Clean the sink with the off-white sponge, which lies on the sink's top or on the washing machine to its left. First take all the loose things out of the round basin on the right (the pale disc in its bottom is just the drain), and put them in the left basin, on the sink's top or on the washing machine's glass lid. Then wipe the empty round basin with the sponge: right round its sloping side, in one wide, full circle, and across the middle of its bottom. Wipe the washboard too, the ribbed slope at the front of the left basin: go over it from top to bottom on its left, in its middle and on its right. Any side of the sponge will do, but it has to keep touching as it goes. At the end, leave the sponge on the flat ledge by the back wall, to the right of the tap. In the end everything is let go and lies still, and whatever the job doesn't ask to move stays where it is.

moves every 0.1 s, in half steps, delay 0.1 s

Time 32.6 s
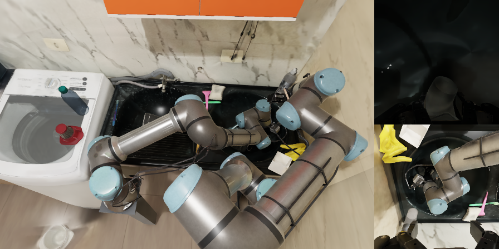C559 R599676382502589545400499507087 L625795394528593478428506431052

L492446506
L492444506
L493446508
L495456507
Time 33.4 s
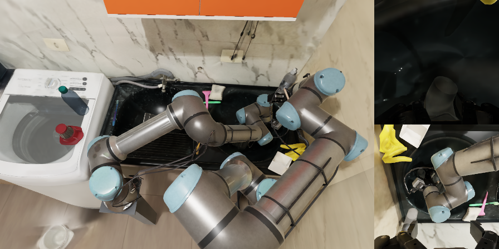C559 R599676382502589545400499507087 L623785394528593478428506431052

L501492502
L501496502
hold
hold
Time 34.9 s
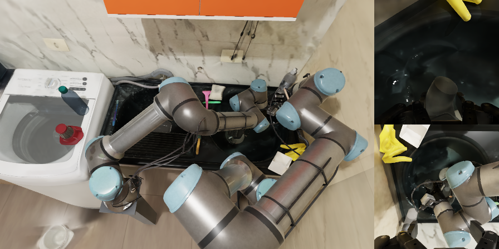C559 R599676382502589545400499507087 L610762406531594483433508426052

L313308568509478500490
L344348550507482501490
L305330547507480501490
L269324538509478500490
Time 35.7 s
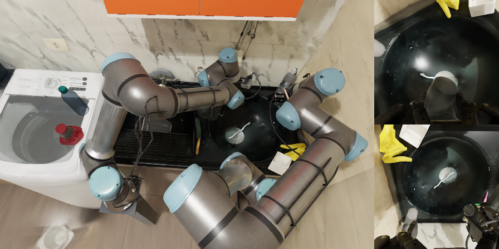C559 R599676382502589545400499507087 L566721418533594494446513417052

L247386480509478500490
L289412479507482501490
L259414463507478501490
L242428447508478503490
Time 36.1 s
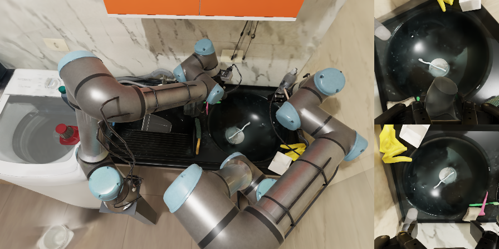C559 R599676382502589545400499507087 L540708417533594499453516413052

L292448453507482501490
L274458440507480501490
L271472428508478503490
L260486415508478503490
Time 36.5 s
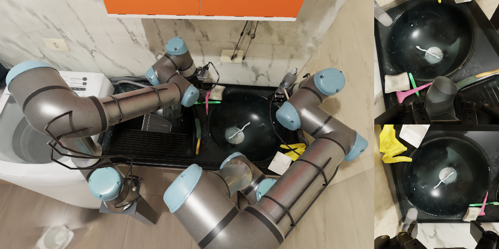C559 R599676382502589545400499507087 L512700411533594505460518410052

L312494430505482502490
L322506427505482502490
L338514428505484502490
L350520431505484502490
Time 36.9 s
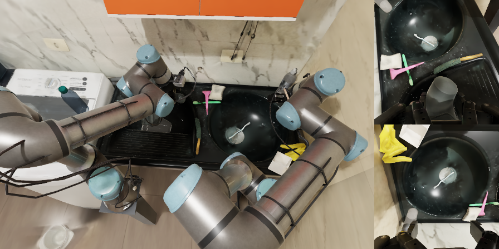C559 R599676382502589545400499507087 L487698402531594510468521408052

L371524437505486502490
L402522450504490503490
L437516467503494501490
L463512480
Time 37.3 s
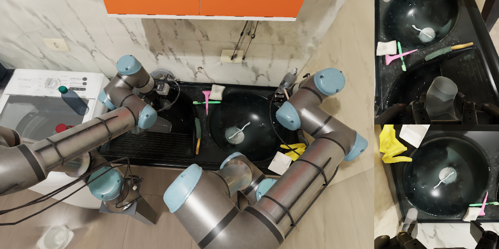C559 R599676382502589545400499507087 L472700395530594514473523406052

L479508490
L491506495
L495504498
hold
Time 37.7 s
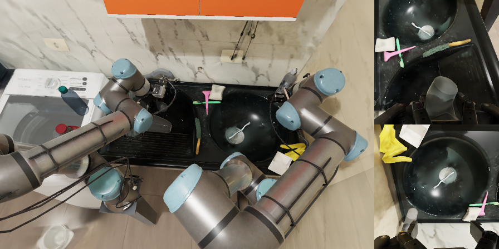C559 R599676382502589545400499507087 L468701393530594515474523406052

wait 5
L496496504
L483490515498498501490
L461478530499496503490
L434462551497494504490
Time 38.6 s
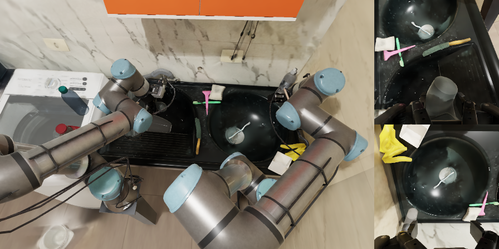C559 R599676382502589545400499507087 L467701393530594515474523406052

L401448567497490504490
L368432581496488504490
L333418587496486504490
L302406587495484503490
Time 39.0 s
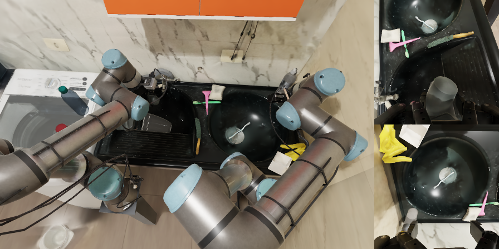C559 R599676382502589545400499507087 L457696401527595515477522405052

L271396577494482501490
L315418555496486500490
L298412542495486498490
L279406526496484497490
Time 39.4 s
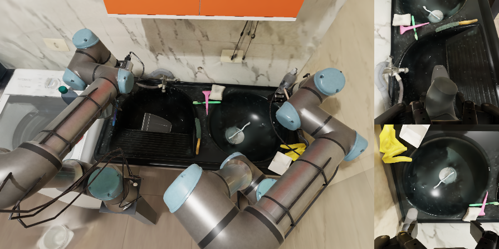C559 R599676382502589545400499507087 L432685410525596515483519403052

L249396510496482496490
L296416502498486496490
L284410482498484496490
L278408462499484494490
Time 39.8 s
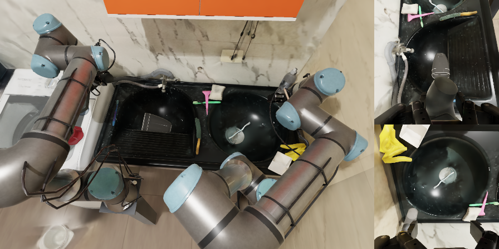C559 R599676382502589545400499507087 L406674413526596515490518402052

L264400442501482493490
L314420449501486493490
L316420435504486494490
L327424425504486494490
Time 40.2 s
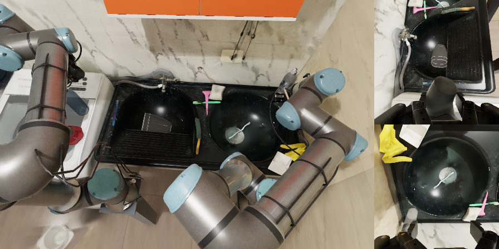C559 R599676382502589545400499507087 L380663408527595516497518402052

L331424416504486494490
L346428413504486494490
L372438421504488496490
L406454437504490496490
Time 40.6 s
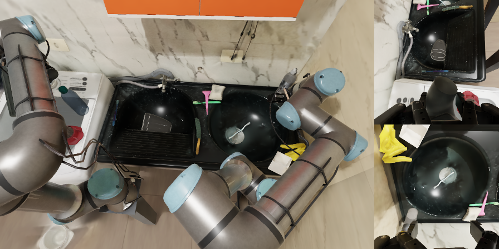C559 R599676382502589545400499507087 L358653397528594520504519402052

L441470458503494496490
L468482476
L483490488
L493494495
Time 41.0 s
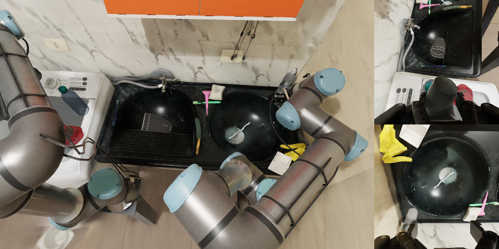C559 R599676382502589545400499507087 L351650392529593521506520402052

L497498499
hold
hold
hold
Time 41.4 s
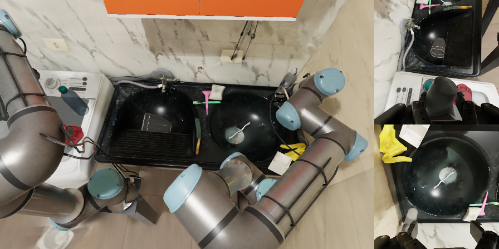C559 R599676382502589545400499507087 L350650392529593522507521402052

hold
L490516512
L464562536499498498490
L426632568498496496490
L389712592496492493490
L405688578497494495490
L390740579496492493490
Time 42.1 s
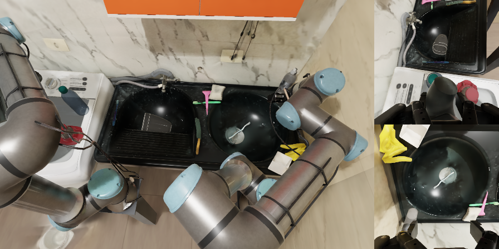C559 R599676382502589545400499507087 L341666401530593521509520402052

L420684555497494495490
L411728550496494493490
L412756539496492493490
L433710526497494495490
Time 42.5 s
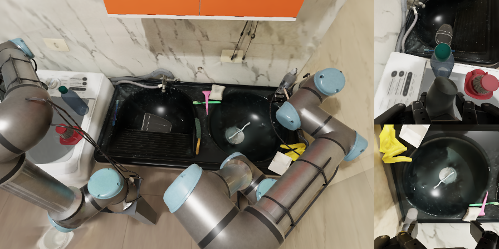C559 R599676382502589545400499507087 L330691408532592521512518402052

L441710516497494495490
L456666506497496495490
L471618501
L482576500
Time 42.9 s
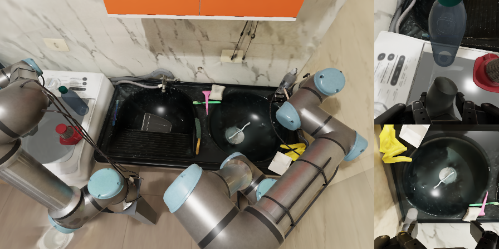C559 R599676382502589545400499507087 L324713410534592521514517403052

L490542498
L495522498
L499510498
L499506498
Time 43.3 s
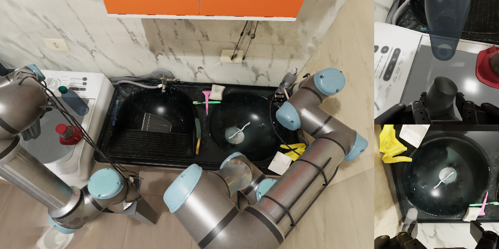C559 R599676382502589545400499507087 L322719410535592521515516402052

hold
hold
hold
hold
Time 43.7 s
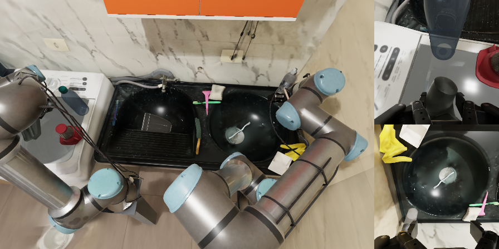C559 R599676382502589545400499507087 L322720410535592521515516402052

hold
L500506500
L500514500
L500520500
L500524500
L500524500499500498490
L500524500
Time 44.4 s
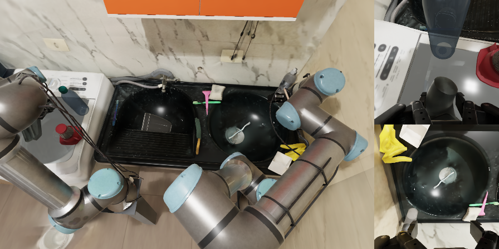C559 R599676382502589545400499507087 L322722410535592521515516402052

L500522500
L501520502
L501518502
L501516502
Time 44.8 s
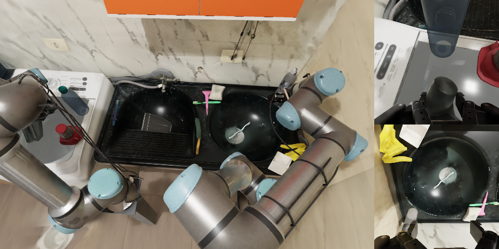C559 R599676382502589545400499507087 L322725410535591520515516402052

L500514500
L500514500499500498490
L500512500
L500512500
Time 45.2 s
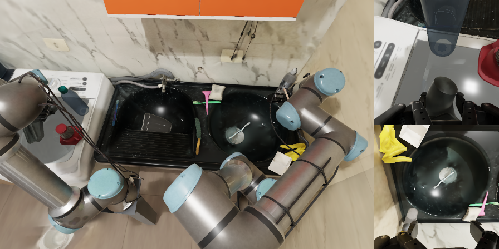C559 R599676382502589545400499507087 L322727410536591520515516402052

L500510500
L500508500
L501508502
L500508500
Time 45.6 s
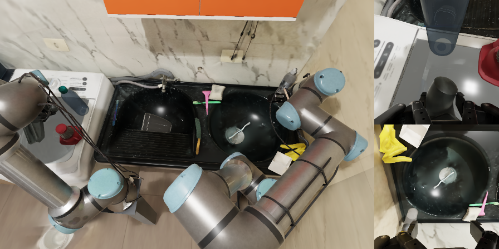C559 R599676382502589545400499507087 L322728410536591520515515402052

L500508500
L500508500
L500508500
L500510500
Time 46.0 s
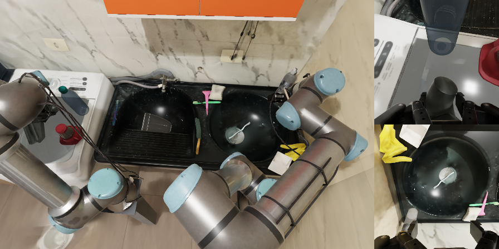C559 R599676382502589545400499507087 L322729410536591520515515402052

L500510500499500498490
L501508502
L501506502
hold
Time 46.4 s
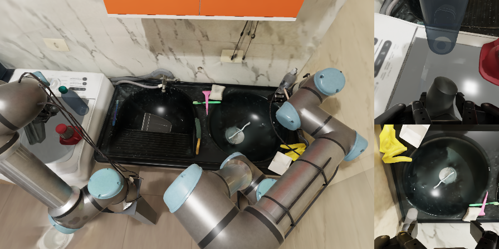C559 R599676382502589545400499507087 L322730410536591520515515402052

hold
hold
hold
L500500500500500500525
L500498500500500500525
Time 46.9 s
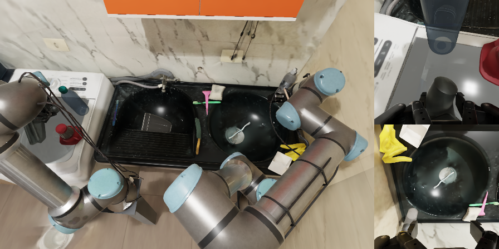C559 R599676382502589545400499507087 L322730410537591520515515402052

L499498498500500500525
L499496498500500500525
L496484497500500500523
L494472496500500500506
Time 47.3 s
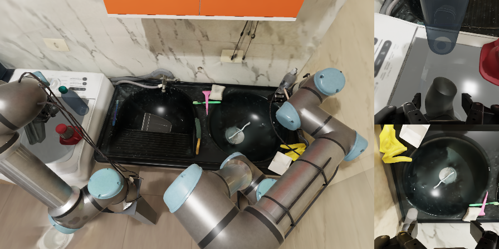C559 R599676382502589545400499507087 L322730410537591520515515402074

L492460497
L491452495
L491450495
L491448495
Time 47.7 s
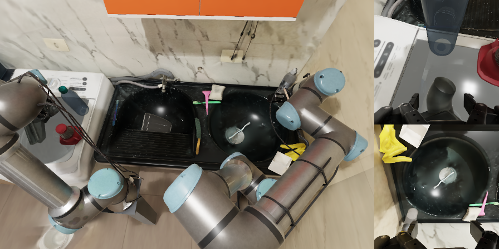C559 R599676382502589545400499507087 L322727410537591519515514402077

L491448495
L488446495
L491458495
L494470496
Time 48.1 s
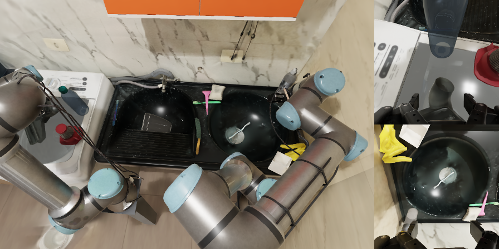C559 R599676382502589545400499507087 L321721409537591519516514402077

L496480497
L497488499
L497492499
L498494501
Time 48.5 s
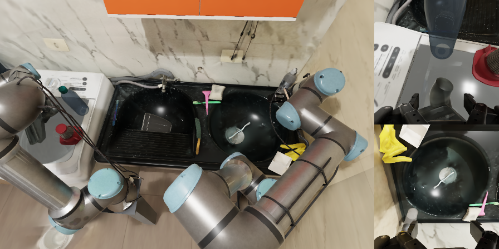C559 R599676382502589545400499507087 L320718409537591519516514402077

hold
hold
hold
hold
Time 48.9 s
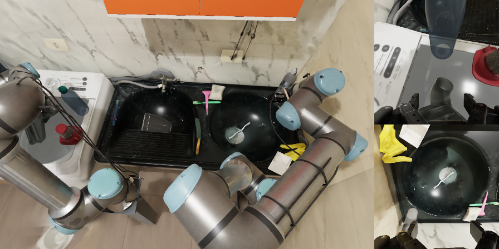C559 R599676382502589545400499507087 L320717409537591520515515402077

hold
L509490491
L529462468503502501500
L560422432503504501500
L600382391504508500500
L635356353507510501500
L614384375507508501500
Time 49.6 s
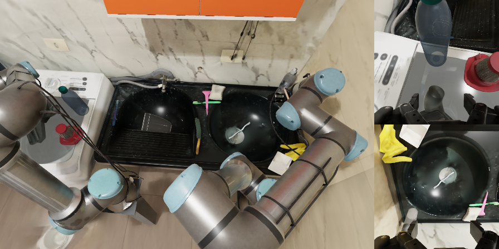C559 R599676382502589545400499507087 L326709402537591520514516402077

L632386357507510501500
L642398345507510501500
L653408335507512501500
L648424343507510501500
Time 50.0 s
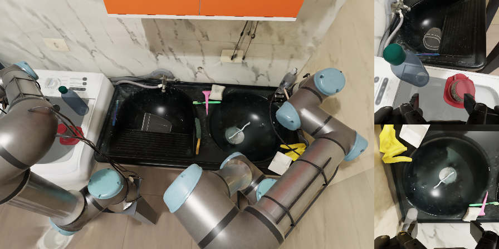C559 R599676382502589545400499507087 L342694385537590521510519402077

L620448372505508502500
L582470413504506500500
L548486447
L524494472
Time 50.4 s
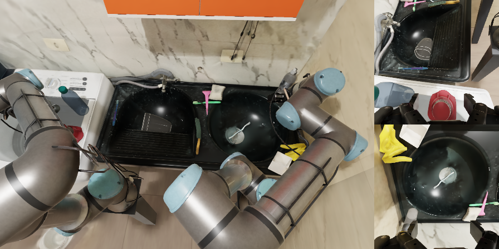C559 R599676382502589545400499507087 L356686369537590523506522403077

L512498488
L505500493
L503502496
hold
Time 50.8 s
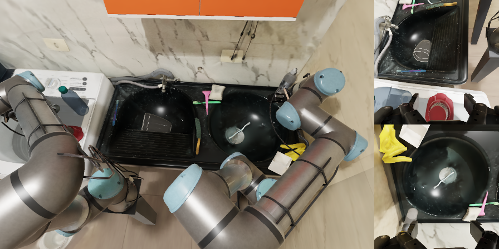C559 R599676382502589545400499507087 L358686367537590523505522403077

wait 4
L503502505
L511506517498506501500
L523512538497516504500
L542522562498528505500
L562530585496538506500
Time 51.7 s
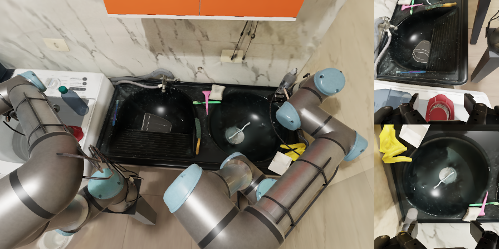C559 R599676382502589545400499507087 L360687368538590521503522402077

L587540609495550509500
L613550625496560511500
L641558638497570513500
L672564645498578514500
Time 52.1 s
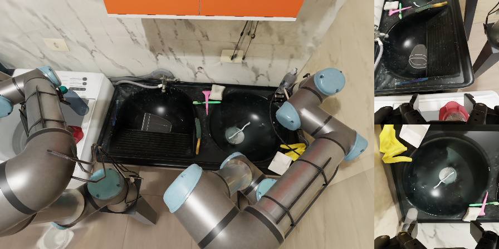C559 R599676382502589545400499507087 L369691380538592513484520403077

L701570646499584516500
L663554609499566512500
L685558603500570513500
L708562592500576513500
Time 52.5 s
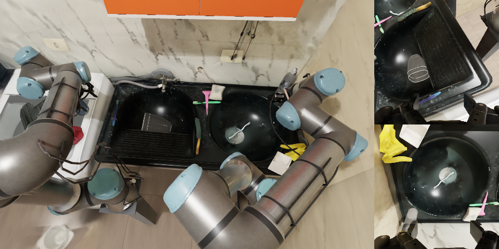C559 R599676382502589545400499507087 L390699397535594500453518413077

L745572586501584515500
L703558563502568513500
L725562550504572513500
L741564533504576513500
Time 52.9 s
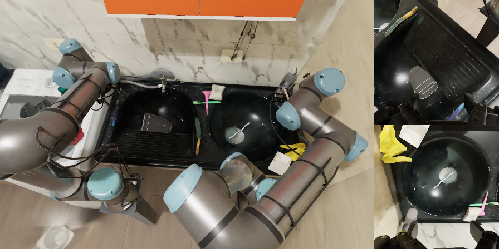C559 R599676382502589545400499507087 L415706407528596491428515432077

L695552520505560511500
L719556506505568511500
L733560488507570510500
L754566468508578512500
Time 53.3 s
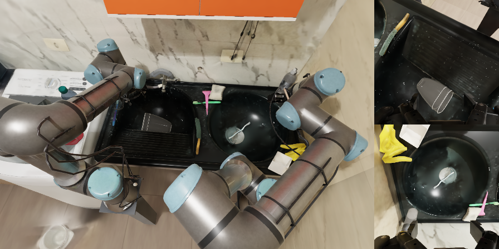C559 R599676382502589545400499507087 L440713410520597486411512455077

L702552467506562508500
L703552451507562510500
L697550438508560507500
L698552427508560507500
